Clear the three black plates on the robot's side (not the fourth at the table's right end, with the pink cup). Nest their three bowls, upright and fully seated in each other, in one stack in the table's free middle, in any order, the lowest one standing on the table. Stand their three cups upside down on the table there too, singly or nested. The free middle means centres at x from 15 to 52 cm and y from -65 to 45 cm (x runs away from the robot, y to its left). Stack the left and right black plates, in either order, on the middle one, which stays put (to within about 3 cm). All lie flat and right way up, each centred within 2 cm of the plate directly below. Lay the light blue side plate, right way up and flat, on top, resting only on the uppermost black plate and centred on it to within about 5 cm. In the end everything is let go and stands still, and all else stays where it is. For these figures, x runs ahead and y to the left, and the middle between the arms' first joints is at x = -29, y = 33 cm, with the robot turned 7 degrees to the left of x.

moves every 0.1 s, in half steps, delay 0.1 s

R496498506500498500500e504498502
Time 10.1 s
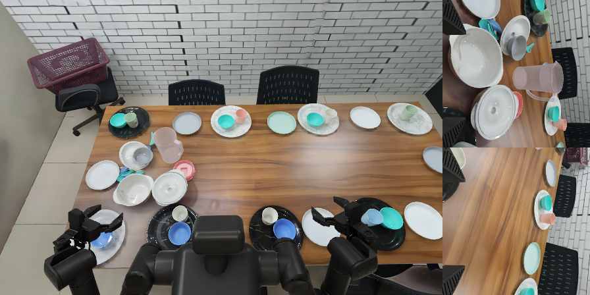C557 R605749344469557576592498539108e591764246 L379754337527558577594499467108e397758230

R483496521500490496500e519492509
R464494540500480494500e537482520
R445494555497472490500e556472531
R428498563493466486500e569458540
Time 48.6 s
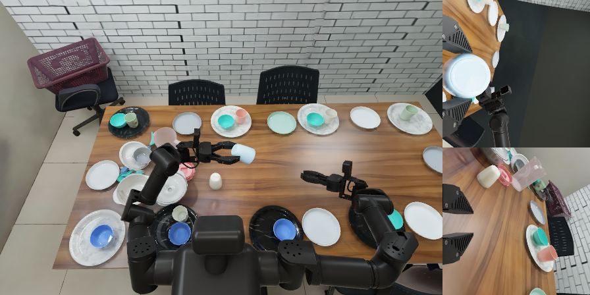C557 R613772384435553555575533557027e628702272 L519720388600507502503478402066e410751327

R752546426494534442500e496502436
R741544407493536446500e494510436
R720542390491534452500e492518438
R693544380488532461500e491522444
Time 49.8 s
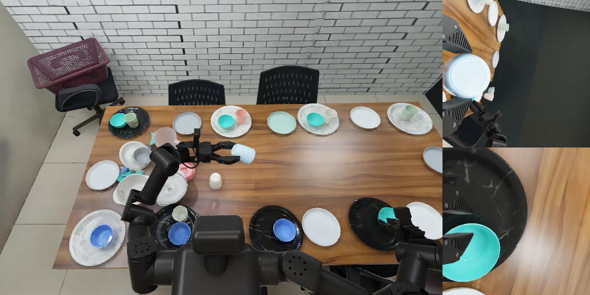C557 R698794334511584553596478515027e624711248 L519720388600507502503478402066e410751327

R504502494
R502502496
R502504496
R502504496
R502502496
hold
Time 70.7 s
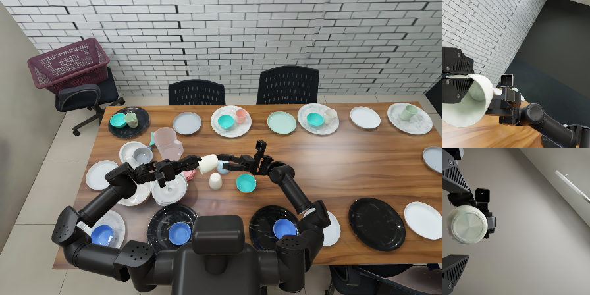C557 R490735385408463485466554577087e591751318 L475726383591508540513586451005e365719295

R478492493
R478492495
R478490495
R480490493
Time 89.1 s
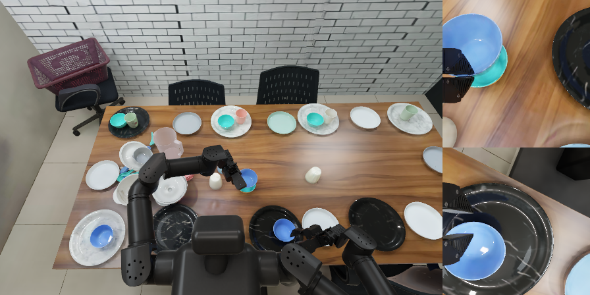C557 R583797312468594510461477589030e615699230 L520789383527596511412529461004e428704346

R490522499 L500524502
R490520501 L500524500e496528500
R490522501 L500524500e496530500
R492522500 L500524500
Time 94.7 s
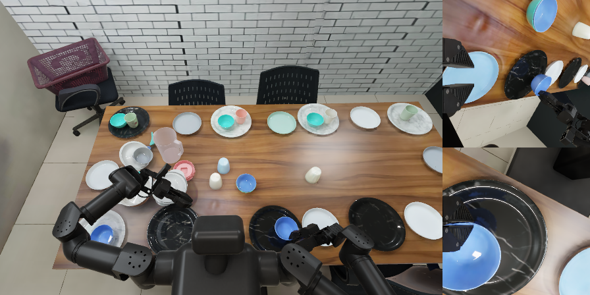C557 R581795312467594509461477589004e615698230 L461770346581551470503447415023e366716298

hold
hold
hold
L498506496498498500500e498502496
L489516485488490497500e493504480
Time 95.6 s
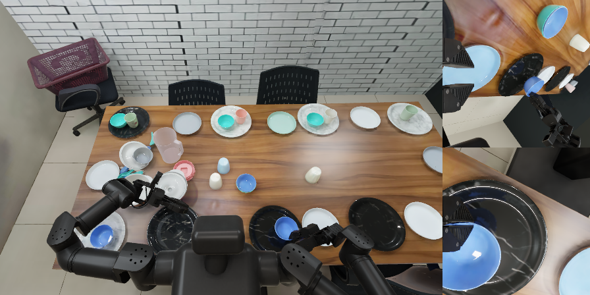C557 R581795312467594509461477589004e615698230 L454777339591537479514428432023e362715285

L410568443448442495500e486464409
L394570438448438501500e493446412
L382572435448436507500e499430424
L372566432453438515500e506420440
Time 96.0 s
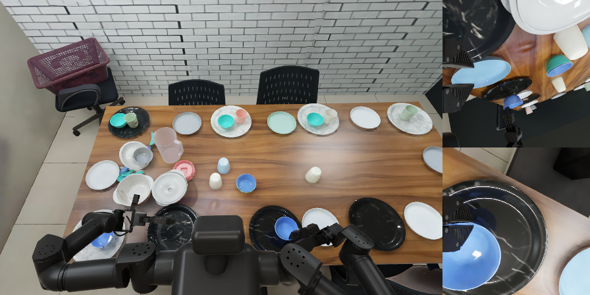C557 R581795312467594509461477589004e615698230 L433789328594533509534410475023e361706268

L368558432457444521500e511416455
L374546432461450522500e514420473
L388534437469460522500e515430487
L411524447477472517500e514448495
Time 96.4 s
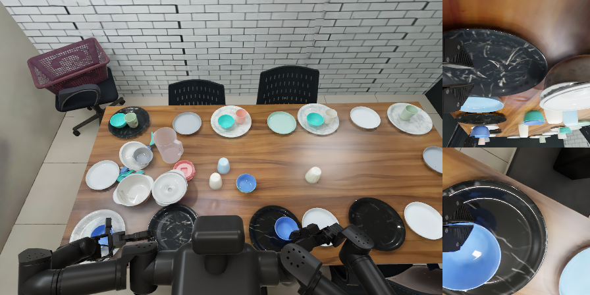C557 R581795312467594509461477589004e615698230 L407798316580551531550414514023e363691261

L446514467485484511500e508470500
L477508485494494504500e504488500
L494502496
hold
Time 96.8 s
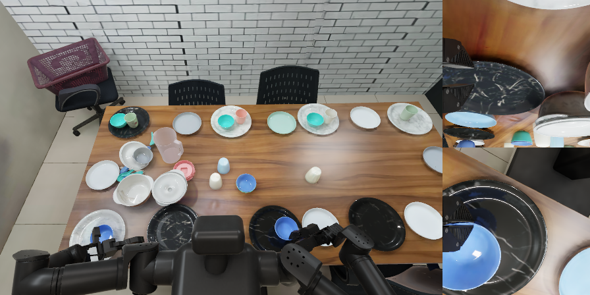C557 R581795312467594509461477589004e615699230 L401800312575557533552418523023e364686260

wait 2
R498500506e502502504
R496498526502504502497e511506517
R487494557504506504497e522510535
R481492583506508506497e533516556
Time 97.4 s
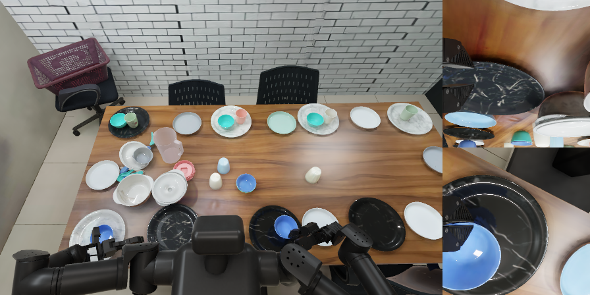C557 R579794317466594511463477590004e618700235 L401800312575557533552418523023e364686260

R472488604508508506497e539520574
R465486616506510506497e540524590
R454482625506510508497e539524606
R444480628504510508497e531522618
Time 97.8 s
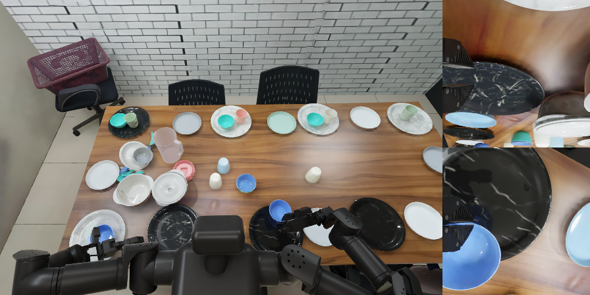C557 R572792340462591517472472592004e625704252 L401800312575557533552418523023e364686260

R433480624502510506497e524520627
R423478617502510504497e512516632
R418478603500510502497e500510632
R415478587498508500497e488506631
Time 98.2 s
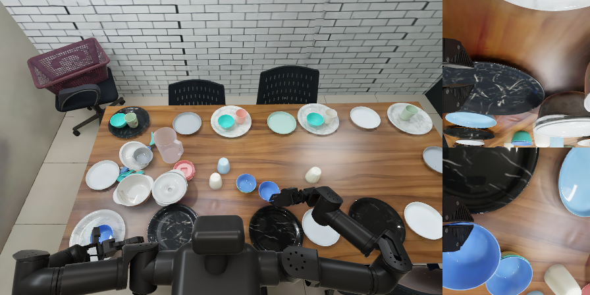C557 R557789363461590519482472594004e627707277 L401800312575557533552418523023e364686260

R416482571496506496497e478502626
R419486555496504494497e469498616
R427484545498502494497e466492602
R438484532498502494497e465492584
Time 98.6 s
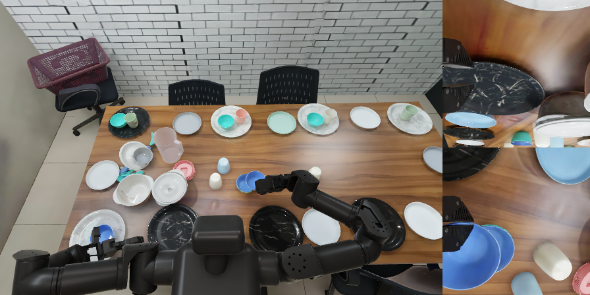C557 R540787373465592517485477596004e623707300 L401800312575557533552418523023e364686260

R451488521498502494497e468492568
R463488516500502494497e473492550
R481492513e484494529
R491492511e493498510
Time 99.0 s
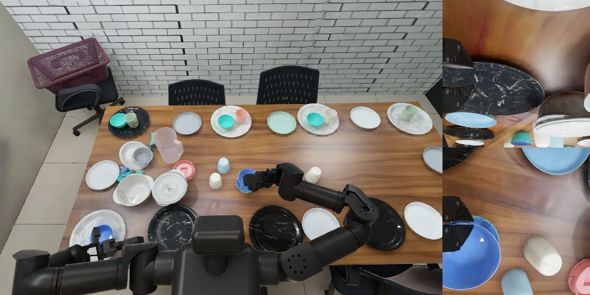C557 R533786375468594515485480597004e618706311 L401800312575557533552418523023e364686260

R500496508
R502496506
R502498506
R502498506
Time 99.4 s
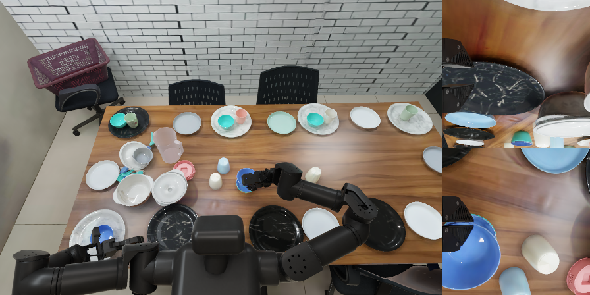C557 R532785376469594515485479597004e617706312 L401800312575557533552418523023e364686260

R502498504
hold
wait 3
R500504500 L504508502
R500508500 L508516504
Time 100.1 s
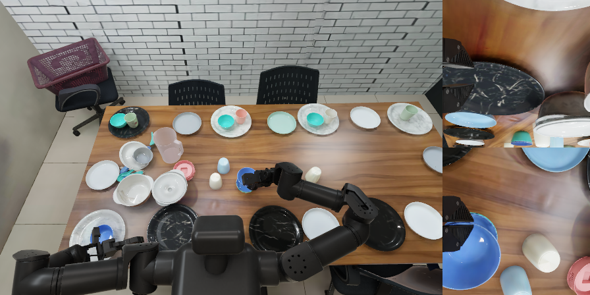C557 R533785376469594516486479597004e617706312 L401800312575557533552418523023e364687260

R500512500 L510518503
R500514498 L508518506
R500514496 L508518506
R500514498 L510518505
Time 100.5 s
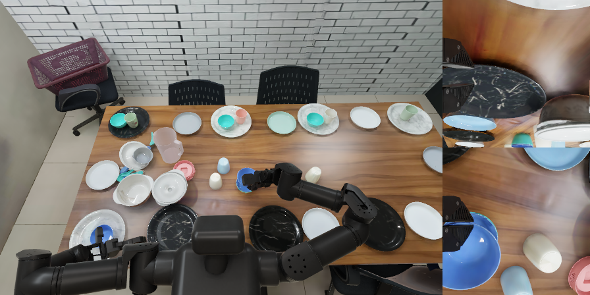C557 R533787376469594516486478597004e617706312 L403804312575557533552418522023e363689262

R498514498 L510518505
R498514498 L508518506
R500514496 L508518506
R500514498 L508518506
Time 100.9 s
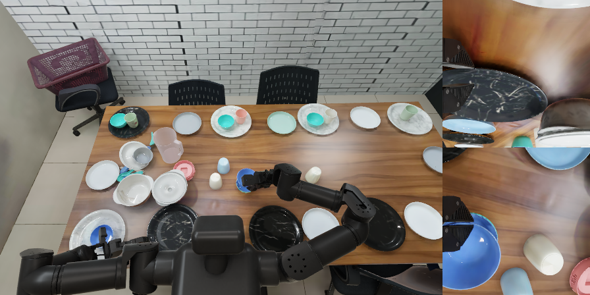C557 R533789377469593516486478597004e617707312 L405808313575557533552418523023e362692263

R500514498 L508512506
R500514498500500500497 L506508506
R500514496 L506506506
R500514496 L508506506
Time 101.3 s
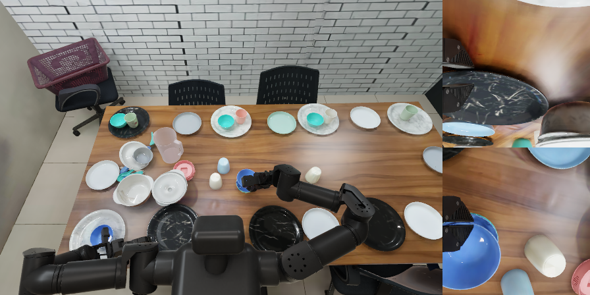C557 R533792377468593517486478597004e617708312 L407810314575557533552418523023e362694263

R500514496500500500497 L508504506
R500514498 L508504506
R500514496 L510502507
R500514498 L512500507
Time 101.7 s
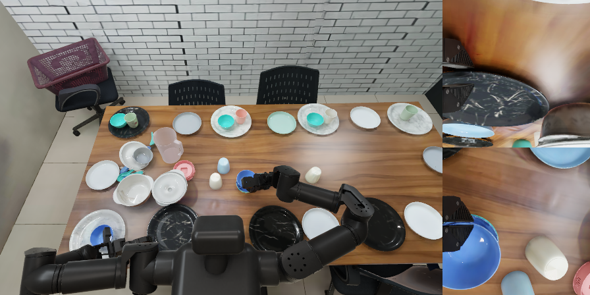C557 R533794377468593517486478596004e617708312 L408811314575557533552418523023e362695264

R500514496500498500497 L515498509
R500514496 L515498511
R500512496 L509496509500498500477
R500508498 L504496506500498500477
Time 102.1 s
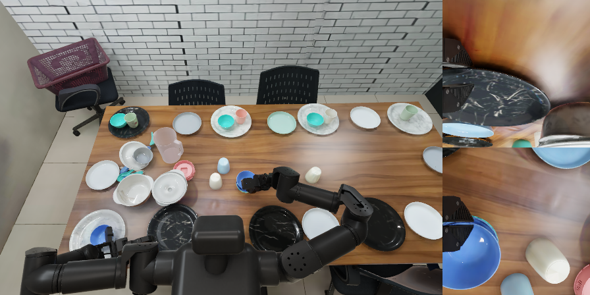C557 R533796376468593517486477596004e617709312 L410812315575557533552418524016e361696264

R500506498 L502496506502500500485
R500506498 L498500504502500502491
R500508498 L498500504500500502491
R500508498 L500500504500500500491
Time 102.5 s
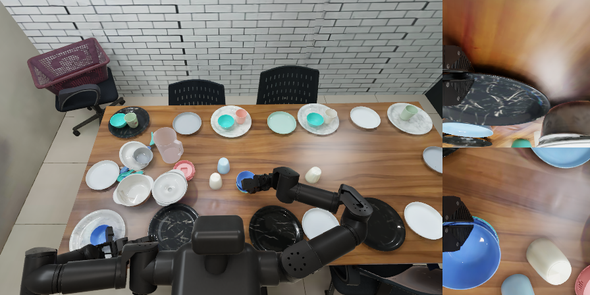C557 R533797376468593517486477596004e617709313 L410811315575557533552418523010e361696264

R500506498 L498496496502500498491
R500506498 L497494488504500496491
R500506498 L495492480502500496492
R500508498 L494494474500500496492
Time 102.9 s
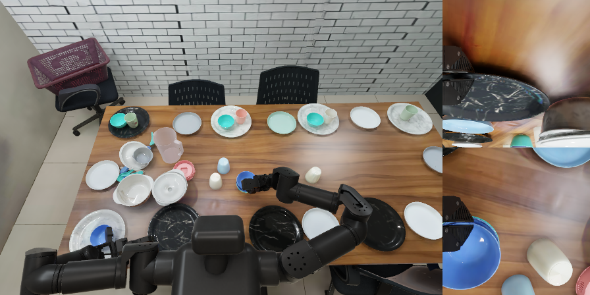C557 R533797376468593517486477596003e617710313 L410810314577554535550416521008e362696264

R498506498500500500521 L494496474502500494493
R498504496500500500521 L494496474502500494493
R500502496500500500517 L498494474502500492493
R500502496500500500507 L502490474503502490494
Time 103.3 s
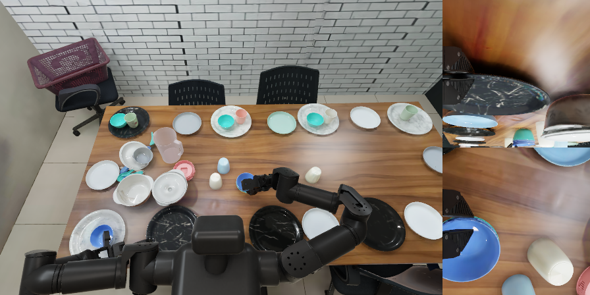C557 R533798377468593518486477596022e617710313 L409808310579550536546413520007e362696263

R500492496 L504492472503502488494
R500482494 L504492474503500488495
R498472500 L502492472503500490495
R498470502 L502490472503500490495
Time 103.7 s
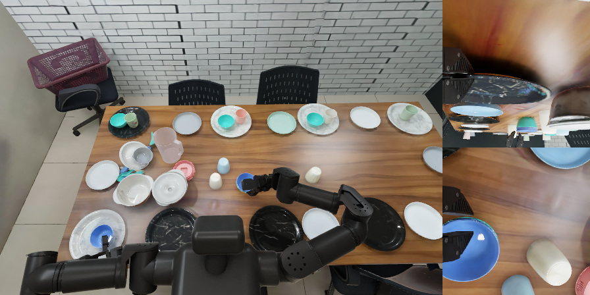C557 R533795376468593517486477596023e617709312 L410806306583542538538409516005e361697263

R498470502 L502490474501500490496
R500470502 L505488478501502490496
R500470502 L505484482503502490496
R500472500 L505484484504500492496
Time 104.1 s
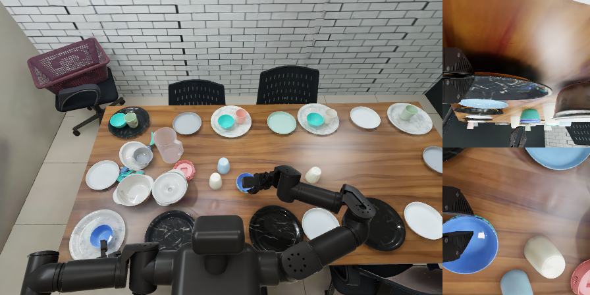C557 R533790376468593517486477596023e617707312 L410803302585536538533407514005e361698263

R498472500 L505484482504500492496
R498470500 L507482480503500490496
R500470502 L505480488502500492496
R500470502 L504476494
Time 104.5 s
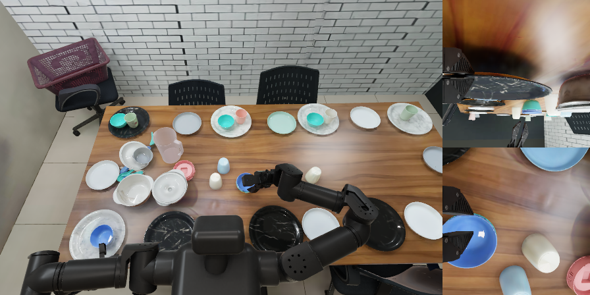C557 R533785376468593517486477596023e618706311 L411801299587531539528405513005e361698263

R500470502 L502470498502502494496
R498470500 L504468500504502494496
R498472500 L504470500504500494496
R500472500 L504468500502500494496
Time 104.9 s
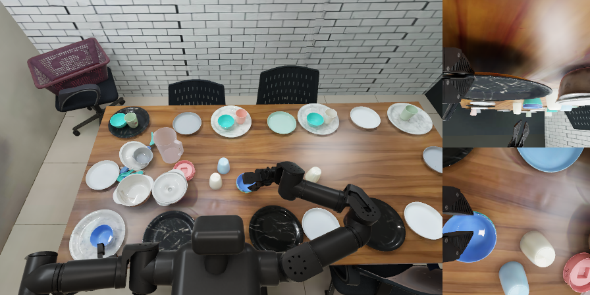C557 R532779376468593517486477596023e618704311 L410796299587529539526404511005e362695262

R500470502 L504470500
R500470502 L504470500504502496496
R498480502 L506480500
R498492500 L504490500
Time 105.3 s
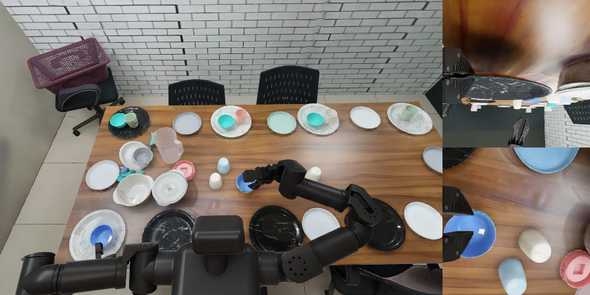C557 R533775376468593518486477596023e618703310 L411792299588527539525404511005e362692261

L504492500
L504492500
L504492500
L504494500
L502496500
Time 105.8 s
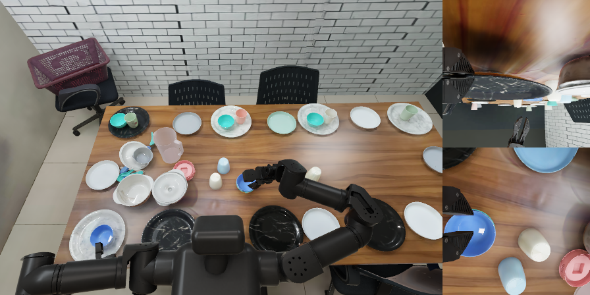C557 R533774376468593518486477596023e618703310 L411791299588526539524404510005e362692261

hold
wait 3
R508502506500502500500e504502496
R531508516504508500500e511504481
R566520532510518499500e522508461
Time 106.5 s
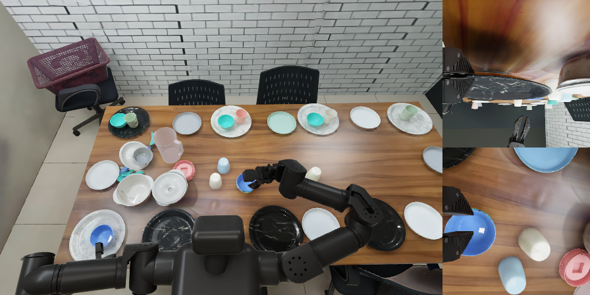C557 R534774378468593520488475596023e620703307 L411791299588526539524403510005e362692261

R605532540512528499500e528512440
R637540540516536497500e533514422
R668546534518542493500e532516406
R693552516519544491500e529518392
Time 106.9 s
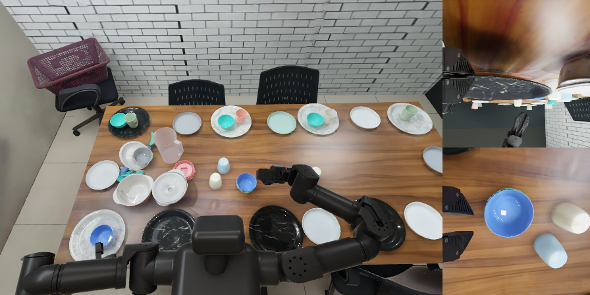C557 R560780387477589539509462592023e625705293 L411791299588526539524403510005e362692261

R716556495519548489500e523518376
R732558464519552487500e512516365
R733552436521552485500e499518358
R729550404519550483500e485516355
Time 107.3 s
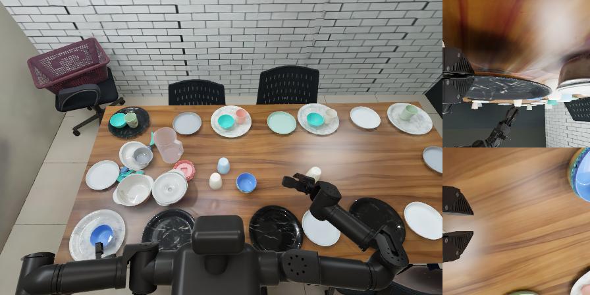C557 R606789383504581558534444576023e627709268 L411791299588526539524403510005e362692261

R717548373515548481500e471512355
R697546346513546479500e457510360
R670540331511542479500e446506369
R639536323509540479500e439504382
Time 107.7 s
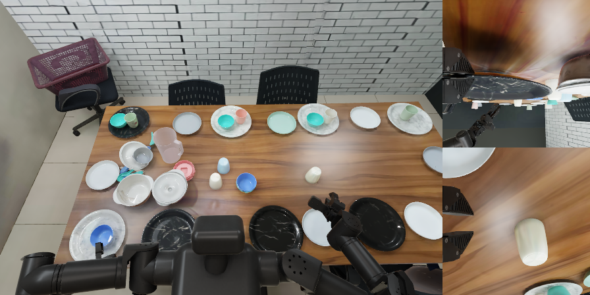C557 R647796356535570562545429554023e620711240 L411791299588526539524403510005e362692261

R612528325507536480500e434502396
R580524335505530484500e434500410
R559520354503526486500e437500428
R541516377501522490500e446500443
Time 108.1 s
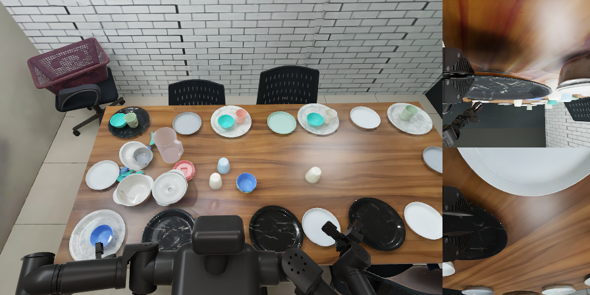C557 R666799325558560556545420539023e608711222 L411791299588526539524403510005e362692261

R522510408502516492500e458498461
R513508443500508496500e474498476
R504508474e489498491
R503504490
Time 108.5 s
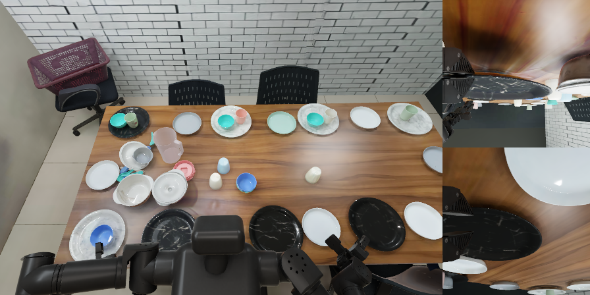C557 R669800313563557552545418535023e602711215 L411791299588526539524403510005e362692261

R502502494
R502502494
R502502494
R502502494
R502502496
hold
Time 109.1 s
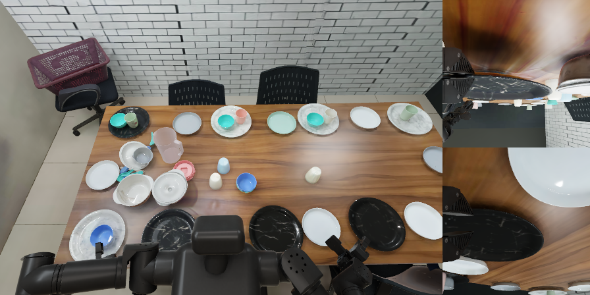C557 R669800313563558552545418536023e601711215 L411791299588526539524403510005e362692261

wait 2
L516504505500500498496e498508500
L563514520502500494496e494528502
L627520540503500488496e490554507
L678508555503502482496e489572513
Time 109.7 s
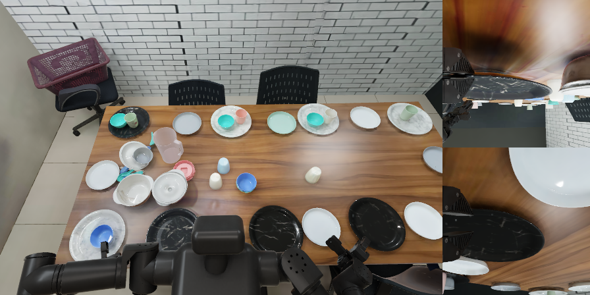C557 R669800312563558552545418536023e601711215 L424794303589523539521403509005e362698262

L702486558503506480496e491578521
L701460550503510482496e496576530
L680442535503512484496e500566534
L641442519503510488496e502550532
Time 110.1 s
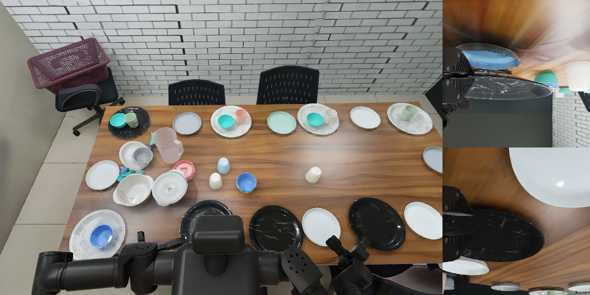C557 R669800312563558552545418536023e601711215 L463789312593513533511401508005e360711267

L587458509502506492496e501532522
L534480502e500512508
L508496502
hold
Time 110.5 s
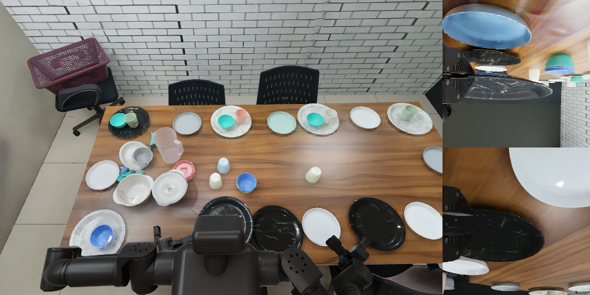C557 R669800312563558552545418536023e601711215 L474784313595509531508401507005e361716270

hold
hold
L506502506e500506506
L519508513498504500496e503520520
L537516520498506498496e506538538
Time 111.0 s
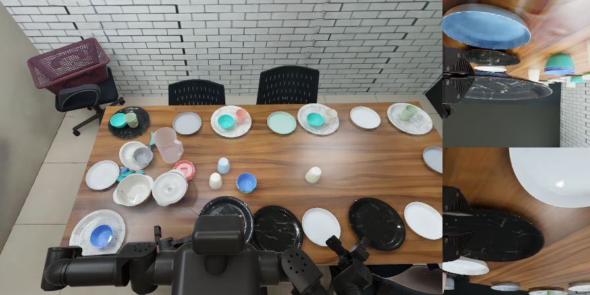C557 R669800312563558552545418536023e601711215 L476785314595510530508401508005e361719273

L556522529500510498496e514554557
L572526534498512500496e523562577
L587526539500516502496e534562592
L601524538500520502496e546560603
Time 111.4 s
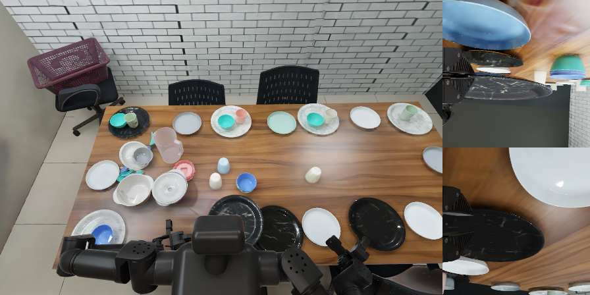C557 R669800312563558552545418536023e601711215 L490790320597510522508401509005e366730287

L610520535502522504496e559552613
L614516531504522508496e571540616
L616514523505524510496e579526613
L611512515507524512496e585514605
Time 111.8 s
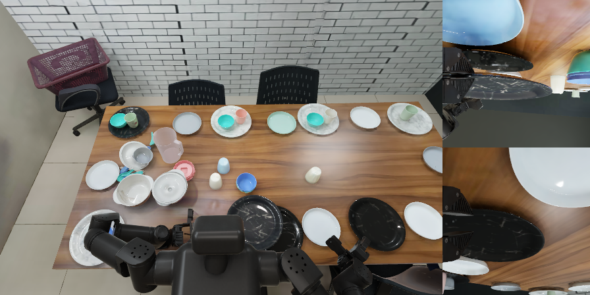C557 R669800312563558552545418536023e601711215 L514794326599514506514401507005e380738309

L603508510509522513496e586502593
L589506507509518513496e579494579
L572504504507516512496e570490562
L552506501507512510496e553488545
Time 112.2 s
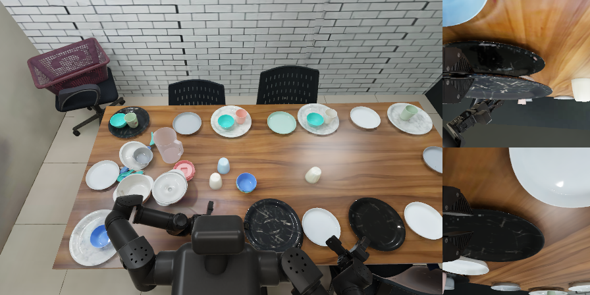C557 R669800312563558552545418536023e601711215 L533795326597523492523403500005e394739325

L528504502504506506496e532492526
L510502505e513496509
L500504506
L500502504
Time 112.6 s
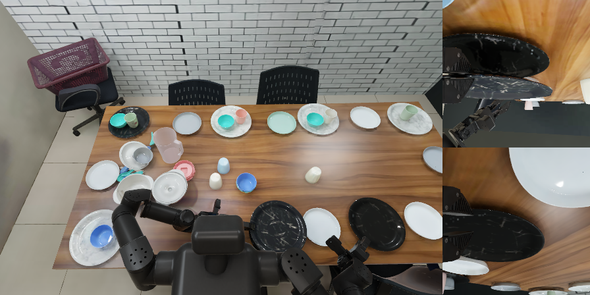C557 R669800312563558552545418536023e601711215 L537796326596526490526403498005e400738330

L500500504
L500500504
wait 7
R502510504 L502508500500500504496
R506518508 L504514500501500510496
R509520513 L504516500503500512496
